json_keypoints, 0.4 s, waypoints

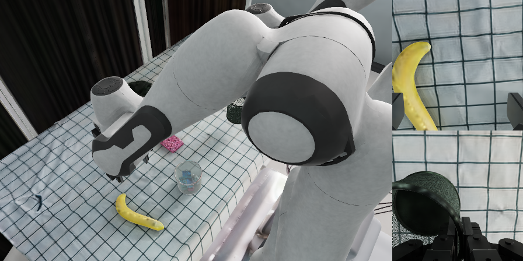R 403 -163 146, 0 -2 -100, 6 -100 2, 4. L 466 325 144, 0 1 -100, -5 -100 -1, 85. Camera 18 548 880, 42 -48 -77, -75 -66 -1
{"right": {"points": [403.3, -160.9, 266.0, 402.4, -151.0, 145.8, 403.8, -175.1, 146.3]}, "left": {"points": [466.3, 323.6, 263.7, 463.5, 272.2, 143.3, 468.4, 377.1, 144.1]}}

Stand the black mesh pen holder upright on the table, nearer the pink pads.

{"right": {"points": [377.6, -55.6, 250.1, 376.8, -46.0, 130.1, 377.7, -66.2, 130.1]}, "left": {"points": [477.6, 312.4, 273.0, 472.3, 259.7, 153.2, 481.8, 364.0, 152.7]}}
